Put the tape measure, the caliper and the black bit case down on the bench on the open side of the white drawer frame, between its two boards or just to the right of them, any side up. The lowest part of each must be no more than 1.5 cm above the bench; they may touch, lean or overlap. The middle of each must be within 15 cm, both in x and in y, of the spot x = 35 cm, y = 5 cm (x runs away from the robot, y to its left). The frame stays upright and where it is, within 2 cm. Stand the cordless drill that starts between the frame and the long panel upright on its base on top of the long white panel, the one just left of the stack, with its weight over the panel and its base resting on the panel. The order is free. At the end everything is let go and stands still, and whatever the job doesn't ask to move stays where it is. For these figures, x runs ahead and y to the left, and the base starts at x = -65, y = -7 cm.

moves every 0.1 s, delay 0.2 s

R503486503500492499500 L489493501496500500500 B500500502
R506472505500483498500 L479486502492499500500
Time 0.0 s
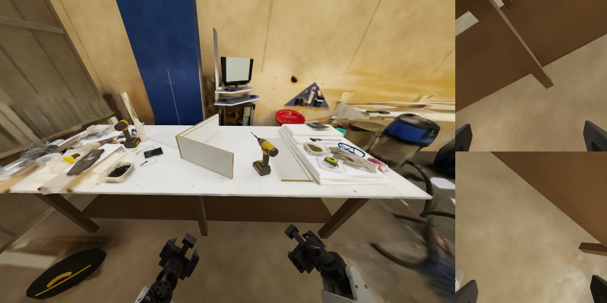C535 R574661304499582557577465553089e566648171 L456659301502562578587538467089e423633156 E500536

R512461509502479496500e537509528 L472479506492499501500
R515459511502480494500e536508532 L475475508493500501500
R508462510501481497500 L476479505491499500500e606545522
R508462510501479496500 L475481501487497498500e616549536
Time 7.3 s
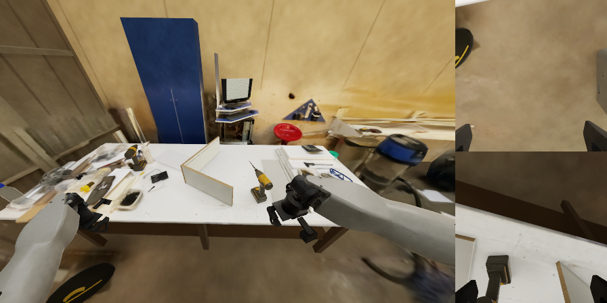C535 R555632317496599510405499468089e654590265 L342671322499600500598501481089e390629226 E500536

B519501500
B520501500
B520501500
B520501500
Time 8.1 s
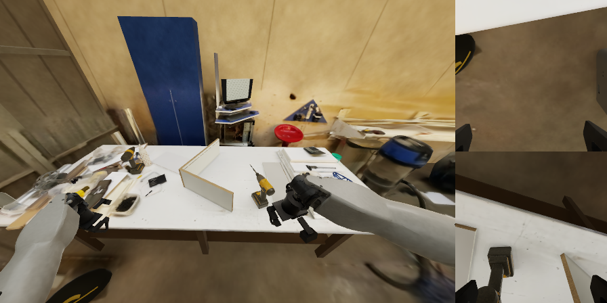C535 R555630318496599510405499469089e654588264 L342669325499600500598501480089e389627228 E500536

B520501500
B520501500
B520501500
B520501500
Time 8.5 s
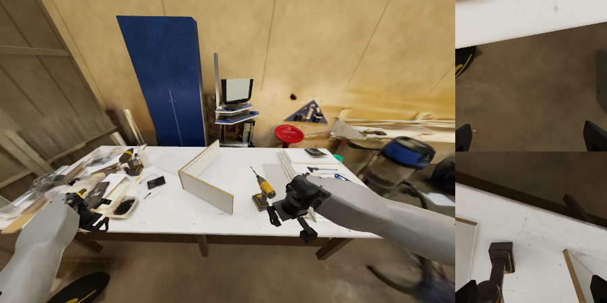C536 R556631317496599510405499469089e654590264 L343670324499600500598501480089e390629228 E500536

B520501500
B519501500
B519502500
B519502500
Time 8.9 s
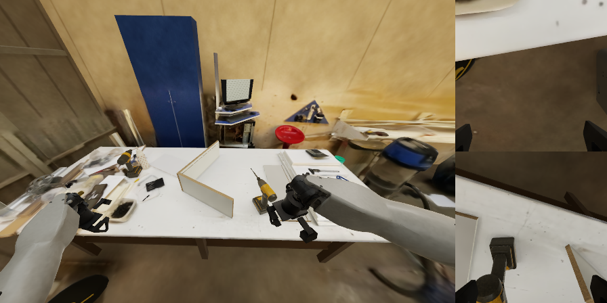C535 R557626319496599510405499468089e656584267 L344665324499600500598501481089e392623228 E500536

B520502500
B520501500
B520501500
B520501500
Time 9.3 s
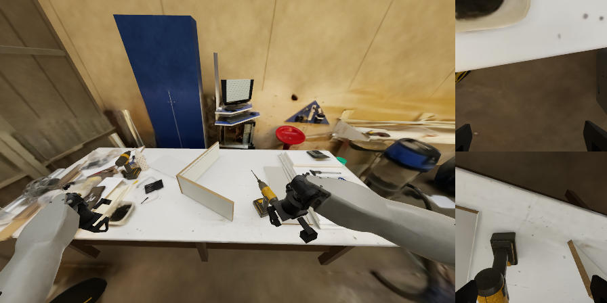C535 R556632313496599510405499469089e655590260 L343671321499600500598501480089e390629225 E500536

B520501500
B520501500
B520501500
B520501500
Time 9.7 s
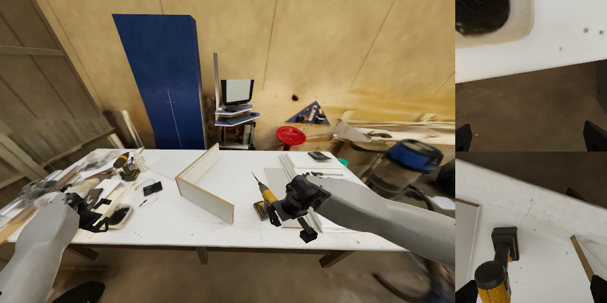C536 R551632314496599510405499470089e649590260 L338671323499600500598501479089e385629226 E500536

B520501500
B520501500
B520501500
B520501500
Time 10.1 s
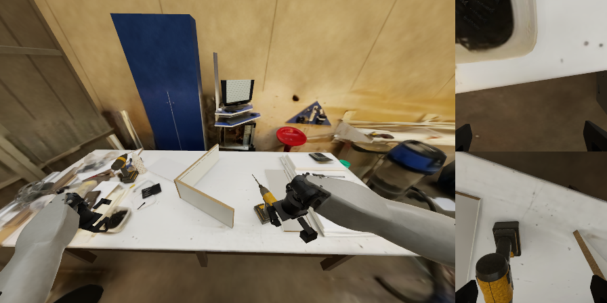C535 R555631315496599510405499469089e653589261 L342670322499600500598501480089e389628226 E500536

B520501500
B519501500
B519501500
B519502500
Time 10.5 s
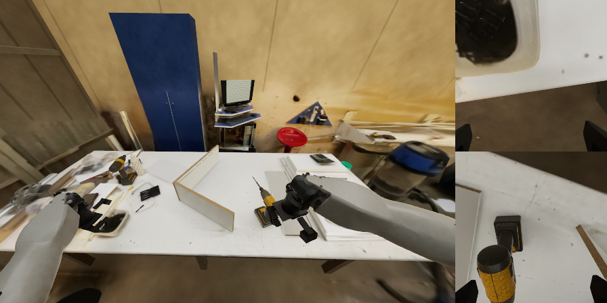C536 R555631319496599510406499467089e654589268 L342670322499600500598501482089e391628227 E500536

B520502500
B520502500
B520501500
B520501500
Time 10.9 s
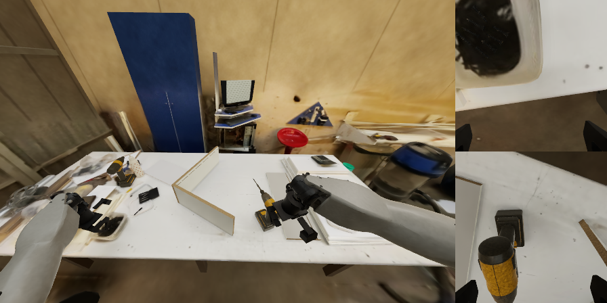C535 R551628315496599510405499468089e650586262 L338666321499600500598501481089e386625225 E500536

B520501500
B520501500
B520501500
B520501500
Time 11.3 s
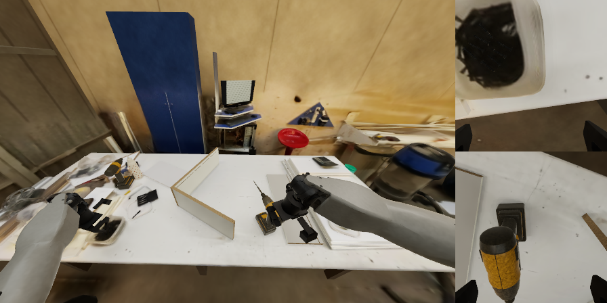C536 R556630319496599510405499468089e655588267 L343668325499600500598501481089e391627229 E500536

B520501500
B520501500
B520501500
B520501500
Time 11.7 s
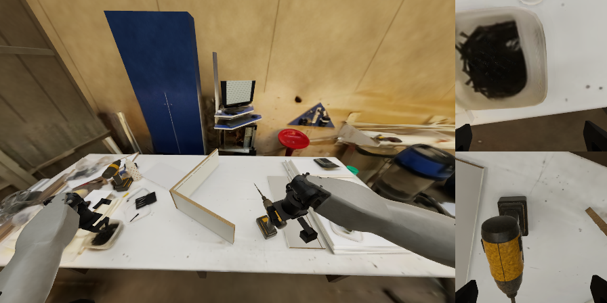C535 R556633318496599510406499467089e655591267 L343672321499600500598501482089e392630226 E500536

B519501500
B519501500
B519501500
B520501500
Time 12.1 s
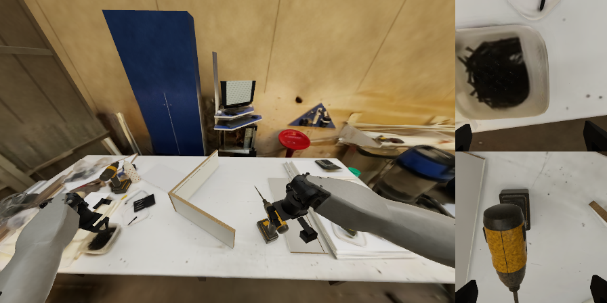C536 R554632314496599510405499470089e652590260 L341671324499600500598501479089e387629227 E500536

B520502500
B520502500
B520502500
B520501500
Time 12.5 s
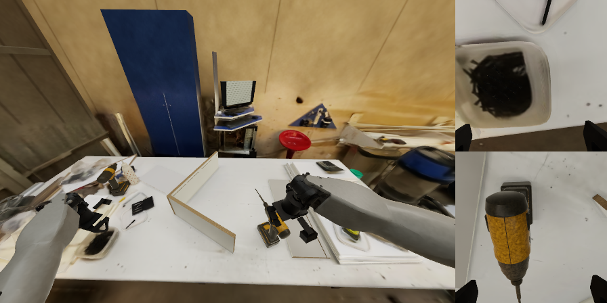C535 R556633316496599510405499468089e654591263 L342672322499600500598501480089e390630226 E500536

B520501500
B520501500
B520501500
B520501500
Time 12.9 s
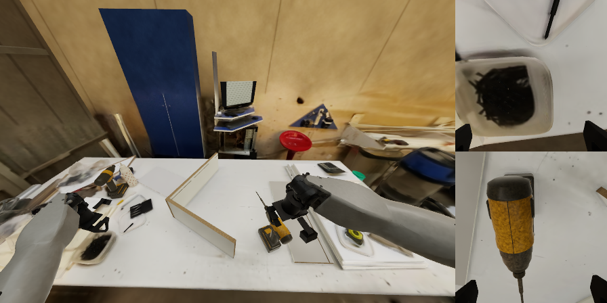C535 R553626315496599510405499469089e652584262 L340665322499600500598501480089e388623226 E500536

B520501500
B520501500
B515501500
B510501500
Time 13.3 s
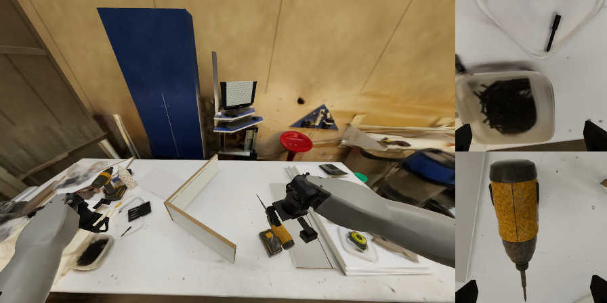C535 R554630314496599510405499469089e653588261 L341669321499600500598501480089e388627224 E500536

B505501500
hold
hold
hold
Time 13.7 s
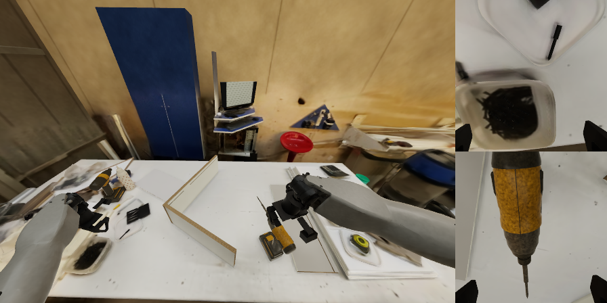C535 R557630315496599510405499468089e656589262 L344669322499600500598501480089e391628226 E500536

R504511497
R508523495
R511531491499499501500e510497484
R511533490e510494485
R510527497
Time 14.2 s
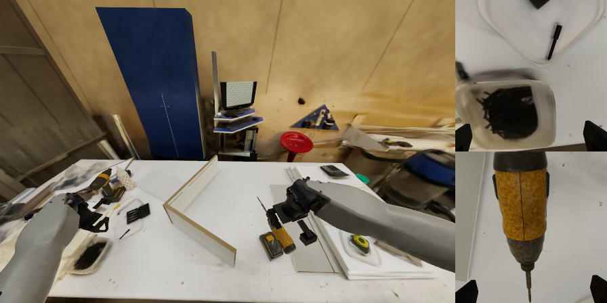C535 R558636314496599511405499468089e657590260 L344669322499600500598501480089e391628226 E500536

R507523503
R503516499
R500517496
R499516499e499499502
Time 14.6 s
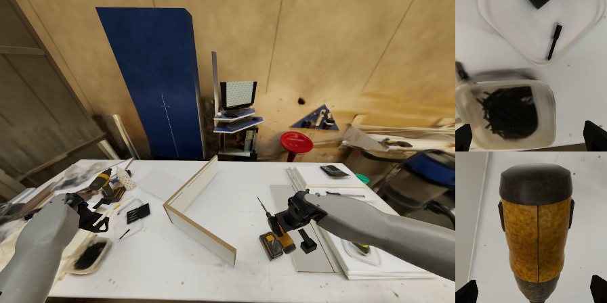C535 R562647314496599511405500468089e659590255 L344669322499600500598501480089e391628226 E500536

R498516500e499498503
R499512500
R499506505
R499506502
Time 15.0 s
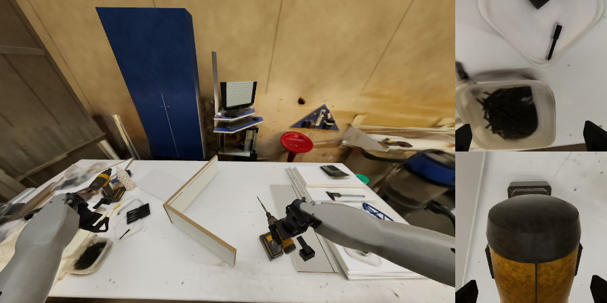C535 R562656311497600509406500467089e659591255 L344669322499600500598501480089e391628226 E500536

R499507500
R498507500e500494505
R499507501e500492506
R500502504
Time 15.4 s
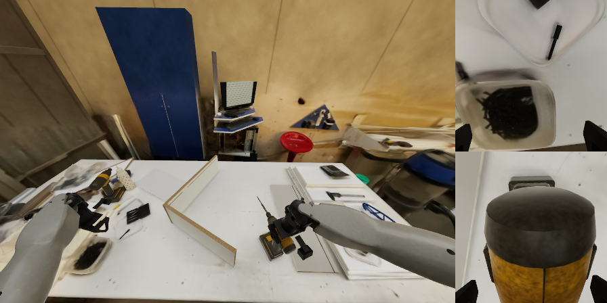C535 R562658312496599510406500467089e659592255 L344669322499600500598501480089e391628226 E500536

R500496508502501500460
R499497504501500500460
R498498501500500501460
R500498502500500500471e501491506
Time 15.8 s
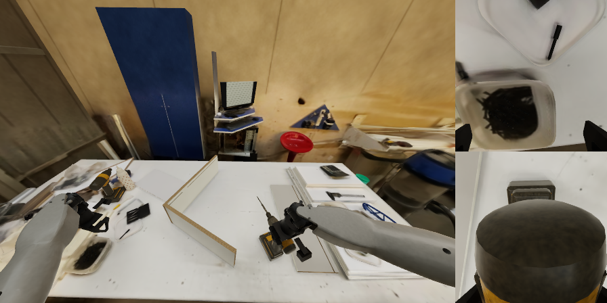C535 R562661312496600509406499467065e659590256 L344669322499600500598501480089e391628226 E500536

R500498502500500500471e501489506
R500496504501500500471
R500497503
R500498502
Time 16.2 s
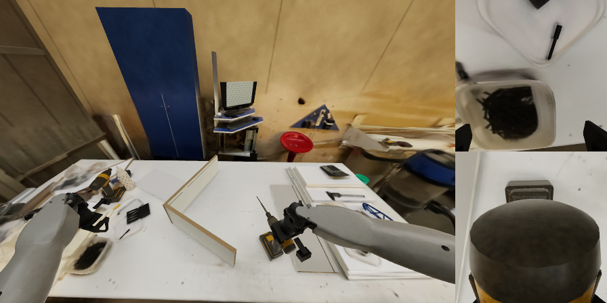C535 R562661312496600509406499467055e659589257 L344669322499600500598501480089e391628226 E500536

hold
hold
R500498501
hold
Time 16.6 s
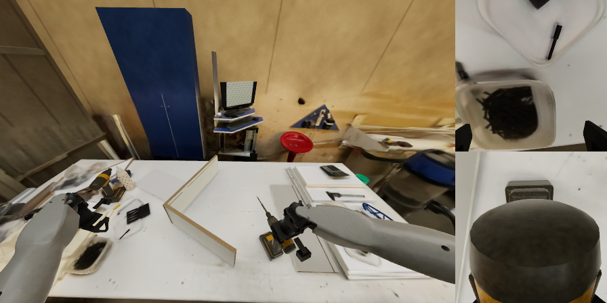C535 R562661312496600509406499467055e659589257 L344669322499600500598501480089e391628226 E500536

hold
hold
R500487500500503500490
R500474500500506500490
R502465506501508500490
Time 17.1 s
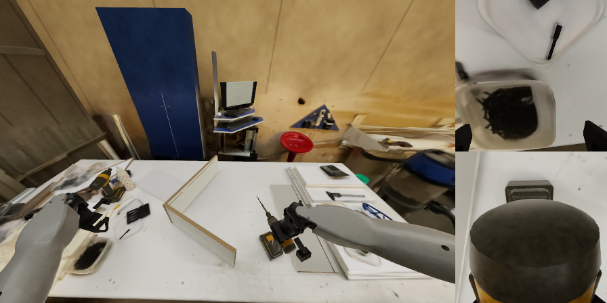C535 R562661312496600509405499468055e659588257 L344669322499600500598501480089e391628226 E500536

R501458514503508501490
R507465531504508502490
R514475540504508501490
R517485538503508500490
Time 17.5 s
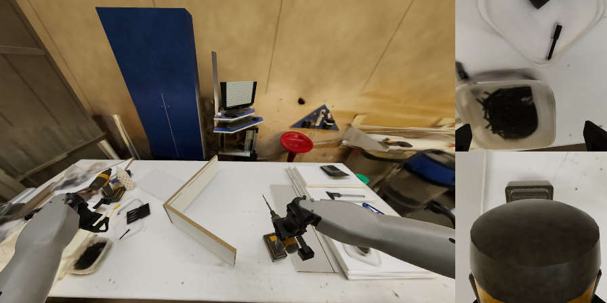C535 R564654312498600505402499479055e660585258 L344669322499600500598501480089e391628226 E500536

R519488536503508499490
R515487537503507501490
R511485536503507502490
R513484539503507501490
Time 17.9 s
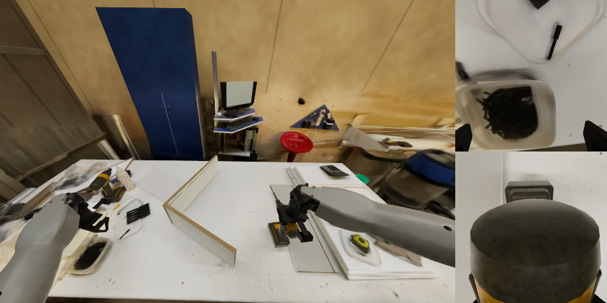C535 R572653324501600507400501491055e660583259 L344669322499600500598501480089e391628226 E500536

R514484540503507501490
R513484539503507501490
R514483539503507501490
R513483540503507502490
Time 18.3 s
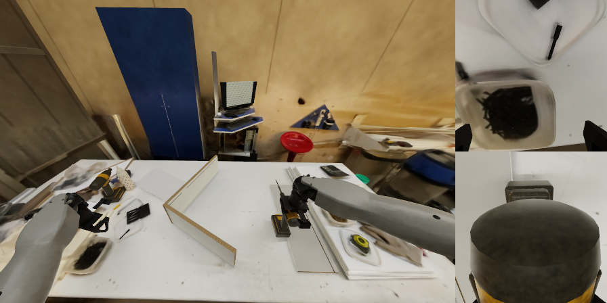C535 R579653336501600507400501502055e659583261 L344669322499600500598501480089e391628226 E500536

R512482539503506502490
R513482540503507501490
R513481541503507501490
R511481540504507501490
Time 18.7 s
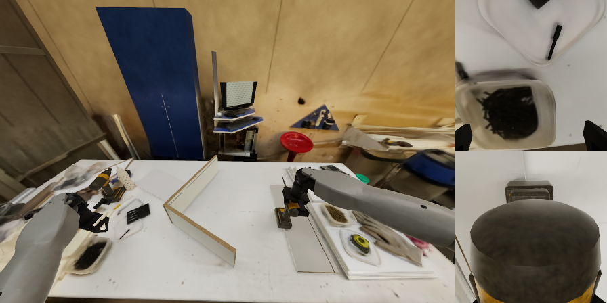C535 R586654348502600506401501513055e657583264 L344669322499600500598501480089e391628226 E500536

R512480540504507501490
R513480541503507501490
R513480540503507501490
R513478542504507501490
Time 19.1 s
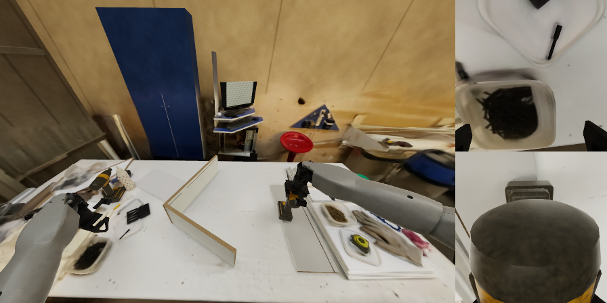C535 R593655359503600506403501524055e654584269 L344669322499600500598501480089e391628226 E500536

R513478543504507502490
R512478541504507502490
R512478541504507501490
R512478541503507501490
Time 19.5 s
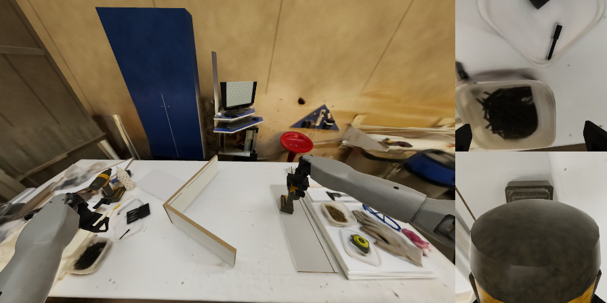C535 R600655371504600506406502535055e649584274 L344669322499600500598501480089e391628226 E500536

R511478540503506502490
R504476529504503502490
R501482524504502502490
R500488521503502502490
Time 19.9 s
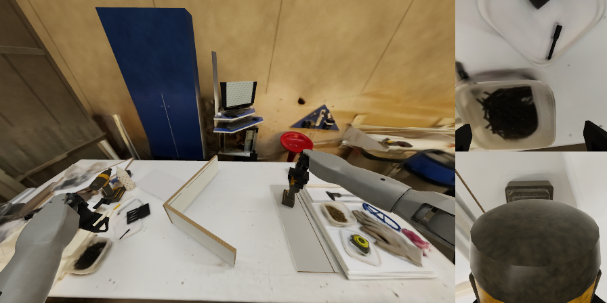C535 R607655382505600506410502543055e644585280 L344669322499600500598501480089e391628226 E500536

R503490521503503501490
R502489518503502500490
R499488513
R499491509e498491505
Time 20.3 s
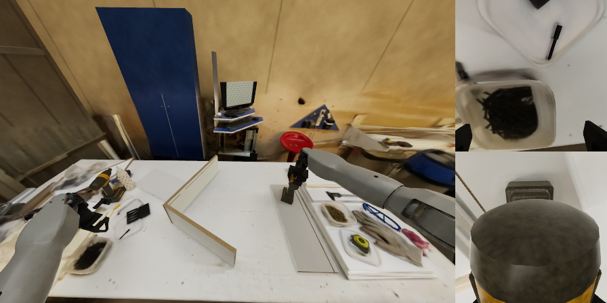C535 R608656388505600507411501547055e641585282 L344669322499600500598501480089e391628226 E500536

R498493507e499491504
R499495507
R498498506
R499500505
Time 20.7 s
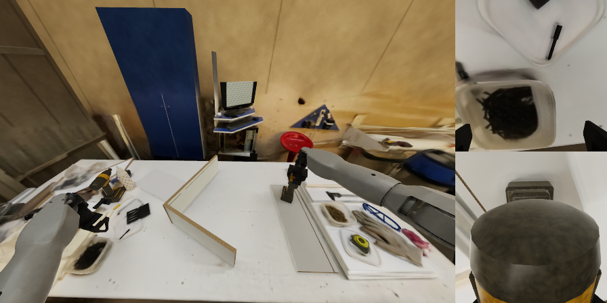C535 R609657389505600508412501547054e640584284 L344669322499600500598501480089e391628226 E500536

R498501503
R497501502
R497500501
R497500500
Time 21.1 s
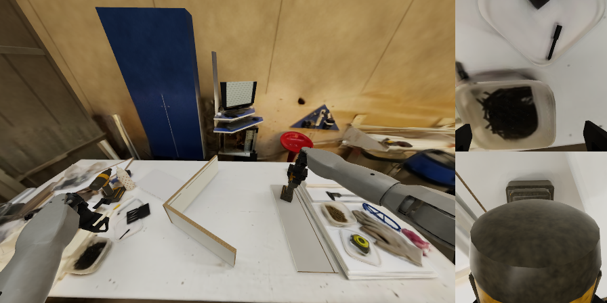C535 R609657391505600509412500547054e640584284 L344669322499600500598501480089e391628226 E500536

R497500500
R497500500
R498500500
R498500500
R498499501
R498499501500500501536
R498498501500500501536
R499498499499500500531
R502499498499500499510
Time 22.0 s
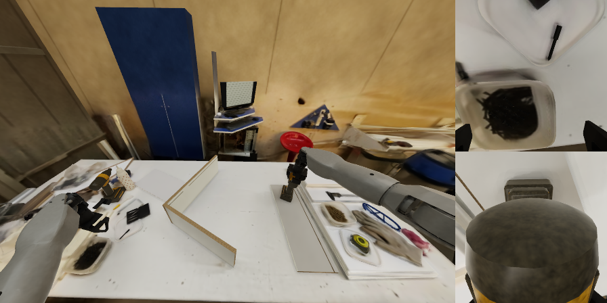C535 R608657391504599510412499547069e640584284 L344669322499600500598501480089e391628226 E500536

R502475498
R502450498
R501432503
R504426506
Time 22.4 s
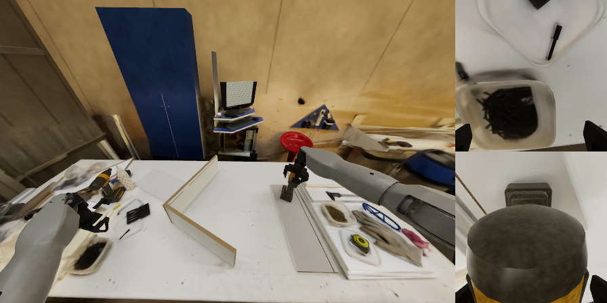C535 R607654390505600508411501547089e640583285 L344669322499600500598501480089e391628226 E500536

R503454504
R502483501
R502503497
R501507496
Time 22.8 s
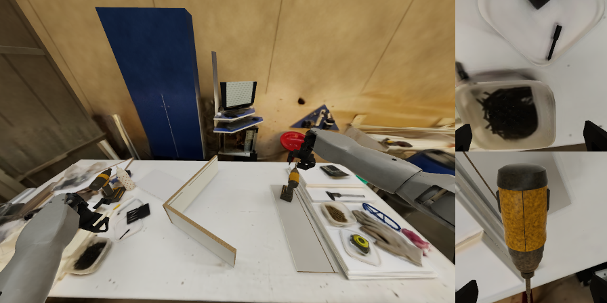C535 R608629393504599511412498547089e643575285 L344669322499600500598501480089e391628226 E500536

R501502498
hold
hold
B506501500
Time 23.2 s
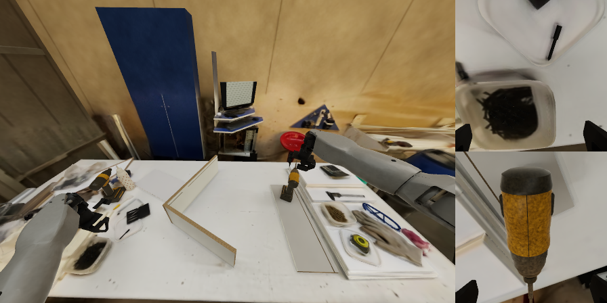C535 R608631392505599510412499547089e644575285 L344669322499600500598501480089e391628226 E500536

B511501500
B515501500
B519502500
B519502500
B520502500
B520502500
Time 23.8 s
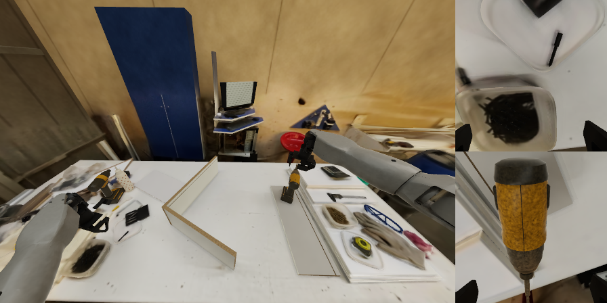C535 R606632393504599510412499547089e641576285 L341670324499600500598501480089e389628228 E500536

B520501500
B520501500
B520501500
B520501500
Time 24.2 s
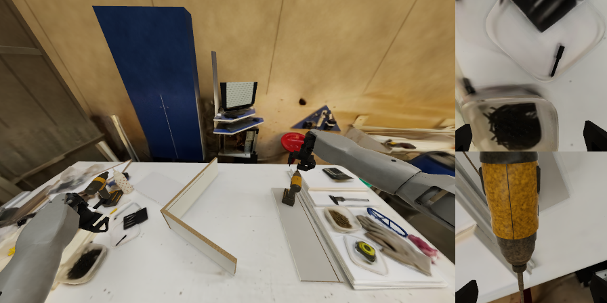C535 R607632389504599510412499547089e642576282 L342670320499600500598501480089e389628224 E500536

B519502500
B519502500
B519502500
B520502500
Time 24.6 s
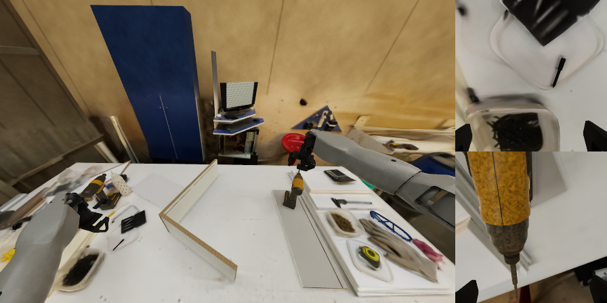C535 R606629394504599510412499548089e641573287 L341667325499600500598501480089e388625229 E500536

B520501500
B520501500
B520501500
B520501500
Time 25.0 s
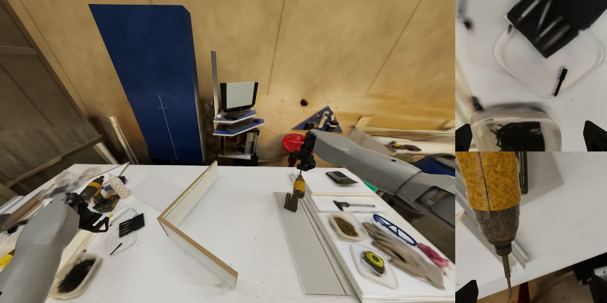C535 R606634394504599510412499548089e640577286 L340672325499600500598501480089e388630229 E500536

B520502500
B519502500
B519502500
B519502500
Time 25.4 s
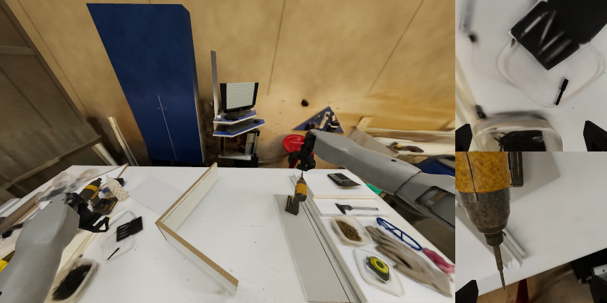C535 R603632396504599510411499547089e639576290 L339670325499600500598501481089e387628229 E500536

B519501500
B520501500
B515501500
B510501500
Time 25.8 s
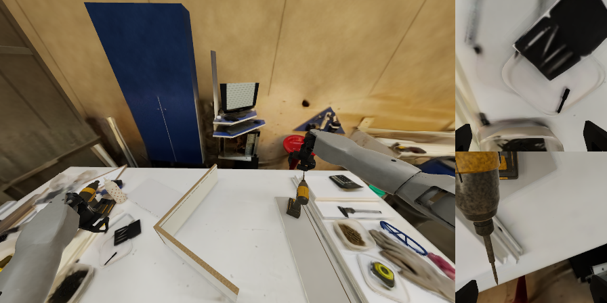C535 R607631392504599510412499548089e642575284 L342669323499600500598501480089e390627227 E500536

B505501500
hold
hold
hold
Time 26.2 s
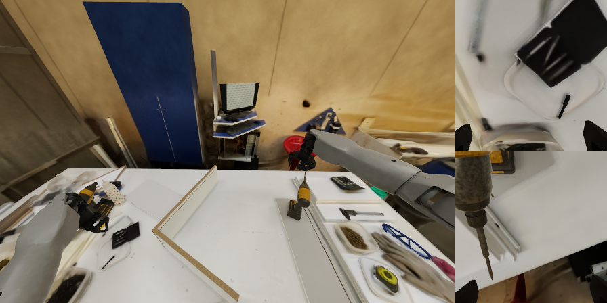C535 R603630391504599510412499547089e638573283 L338667321499600500598501481089e386626225 E500536

R512499491500505501500
R524499482499510501500
R534501477499512501500
R539501477499513500500
R536500476499513500500
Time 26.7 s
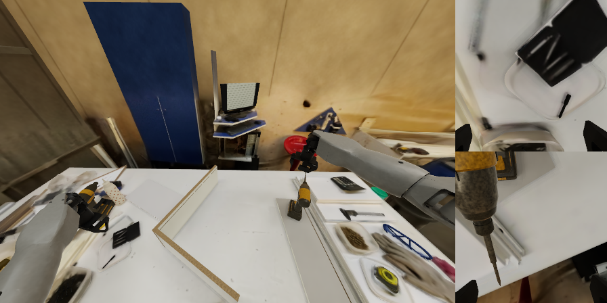C535 R606630387503600509415498553089e642573280 L338667321499600500598501481089e386626225 E500536

R533500476499512501500
R532502478499512501500
R533504479499512501500
R534506479499512500500
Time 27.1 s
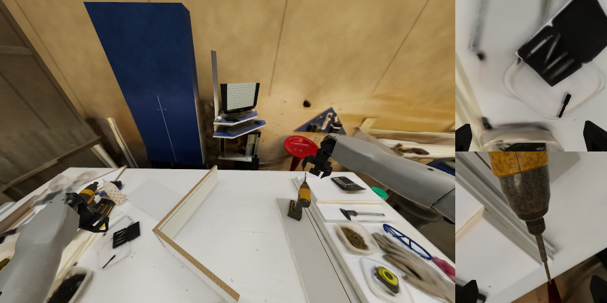C535 R620630378503600507425498566089e650572271 L338667321499600500598501481089e386626225 E500536

R534508479499513500488
R533509480500513501488
R533510481500513501494
R533512482499512501500
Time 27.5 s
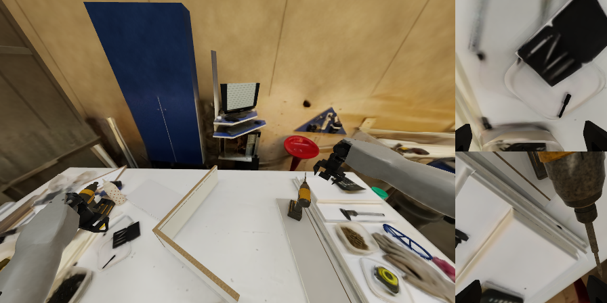C535 R632633371504600505437498578080e655571263 L338667321499600500598501481089e386626225 E500536

R533514483499512501500
R533515484499513501500
R533517484499513501500
R534518485499513500500
